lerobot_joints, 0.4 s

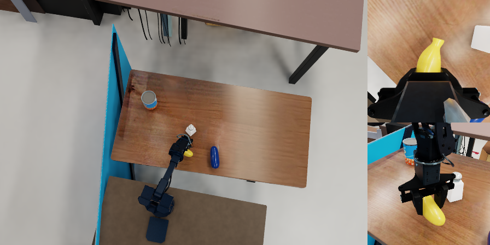R joints -11 -3 34 1 59 -68, 247 -49 58, -2 -1 -100, 83 -55 -1, 35. Camera 33 -93 1284, 27 6 -96, 19 -98 0
{"j1.pos": -11.3, "j2.pos": -2.8, "j3.pos": 34.0, "j4.pos": 0.8, "j5.pos": 58.5, "j6.pos": -68.3, "grip.pos": 62}

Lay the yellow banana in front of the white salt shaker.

{"j1.pos": -12.1, "j2.pos": -0.1, "j3.pos": 36.4, "j4.pos": 0.6, "j5.pos": 54.3, "j6.pos": -68.6, "grip.pos": 45}
